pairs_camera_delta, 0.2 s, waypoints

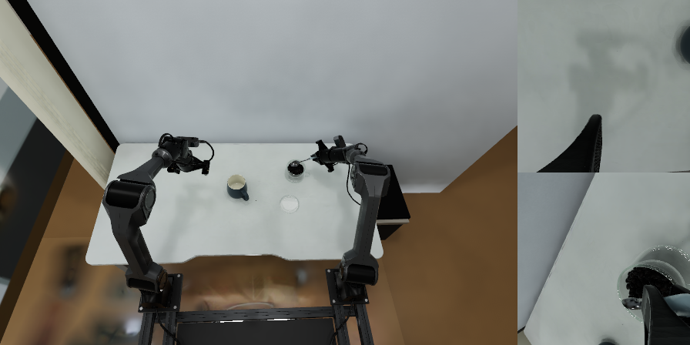R 250 -69 1246, -44 1 90, 43 88 20, 12. L -252 -5 1063, 1 34 94, 100 6 -3, 99. Camera 1154, 1 -54 -84

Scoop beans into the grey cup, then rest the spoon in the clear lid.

R: position x=+1 y=-13 z=+2 rotation rx=+2.2 ry=+1.0 rz=-1.4 grip=-12 | L: position x=+0 y=+0 z=+0 rotation rx=+0.1 ry=-0.5 rz=-0.5 grip=+1
